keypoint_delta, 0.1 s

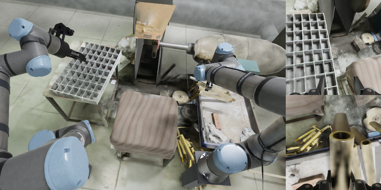R 434 835 637, 6 100 -3, 33 1 94, 28. L -306 596 631, 32 84 45, 90 -12 -42, 50. Camera 1033, 2 82 57, 100 -3 0

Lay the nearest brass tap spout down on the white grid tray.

R427466515497499525491499464 L557554517527489473533497501
